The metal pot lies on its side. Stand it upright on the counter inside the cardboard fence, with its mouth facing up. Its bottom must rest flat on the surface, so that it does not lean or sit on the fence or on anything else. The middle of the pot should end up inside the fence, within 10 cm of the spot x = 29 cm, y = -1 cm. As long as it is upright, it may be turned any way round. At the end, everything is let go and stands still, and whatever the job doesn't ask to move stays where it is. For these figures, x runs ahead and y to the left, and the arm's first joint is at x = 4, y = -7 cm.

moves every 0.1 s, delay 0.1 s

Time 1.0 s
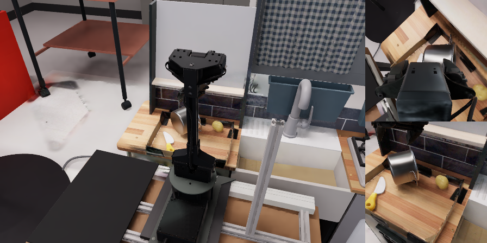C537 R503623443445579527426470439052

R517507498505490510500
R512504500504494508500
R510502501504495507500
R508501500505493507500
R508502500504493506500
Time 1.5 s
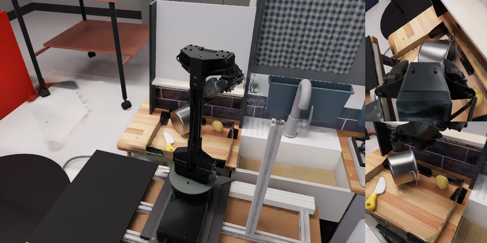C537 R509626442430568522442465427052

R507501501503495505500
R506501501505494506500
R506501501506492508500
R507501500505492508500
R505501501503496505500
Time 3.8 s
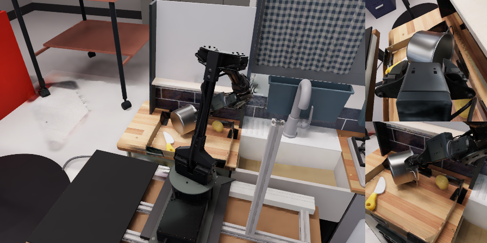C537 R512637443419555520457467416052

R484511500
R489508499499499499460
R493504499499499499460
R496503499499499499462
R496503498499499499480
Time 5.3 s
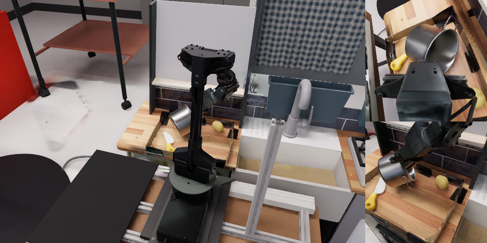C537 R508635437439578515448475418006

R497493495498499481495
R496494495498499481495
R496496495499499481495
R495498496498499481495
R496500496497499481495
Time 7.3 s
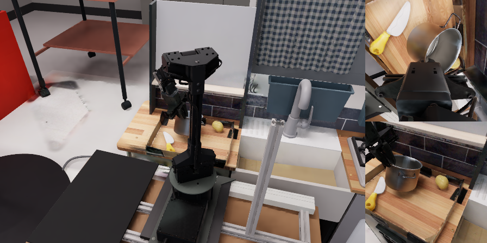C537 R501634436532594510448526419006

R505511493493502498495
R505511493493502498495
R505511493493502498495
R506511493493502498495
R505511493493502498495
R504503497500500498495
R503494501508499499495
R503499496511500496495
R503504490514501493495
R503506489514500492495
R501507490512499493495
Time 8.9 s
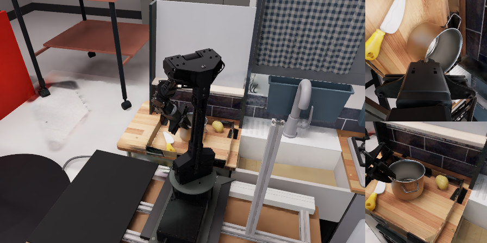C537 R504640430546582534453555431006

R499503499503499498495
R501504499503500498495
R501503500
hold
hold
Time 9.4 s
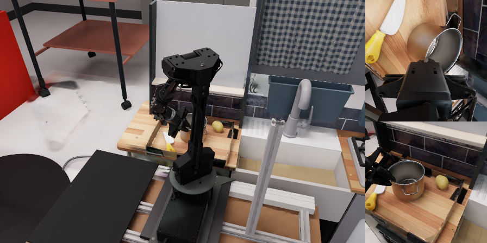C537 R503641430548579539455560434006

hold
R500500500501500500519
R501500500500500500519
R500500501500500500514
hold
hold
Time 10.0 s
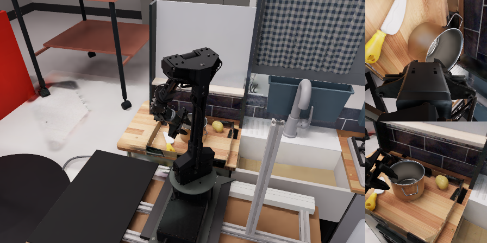C537 R504641429548579539455560434023

hold
hold
R499492499500500500513
R497484498500500500513
R494471496501500500518
R492462495502500501512
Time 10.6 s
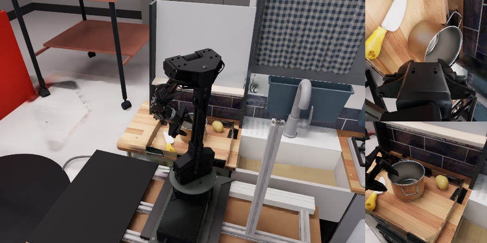C537 R504638428549579538456559433037

R490460496503500502512
R491462496502500501506
R494477498
R496491500
R498497500
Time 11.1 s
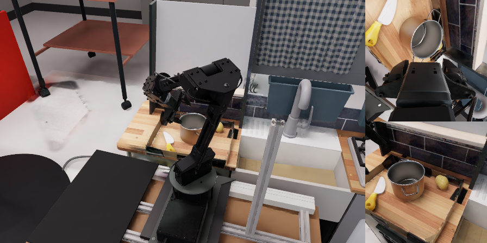C537 R501624427549578540456561434051

R499498500
R499498499
R499498499
hold
hold
hold
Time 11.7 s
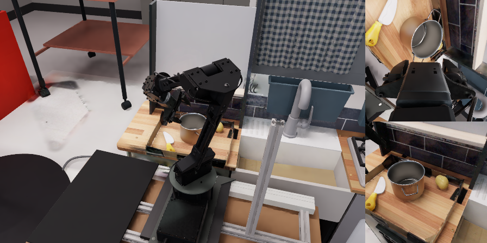C537 R500624427548578540456561434051

hold
hold
hold
hold
hold
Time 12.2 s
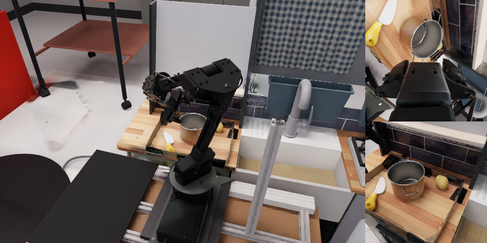C537 R500624427548578540456561434051

hold
hold
hold
hold
hold
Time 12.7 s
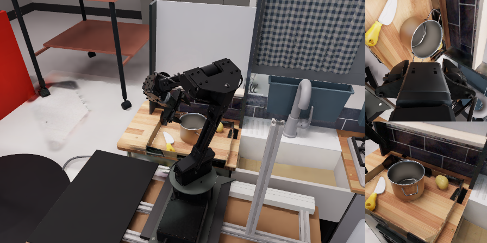C537 R500624427548578540456561434051

hold
hold
hold
hold
hold
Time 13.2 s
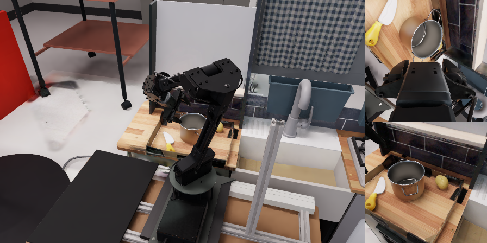C537 R500624427548578540456561434051

done
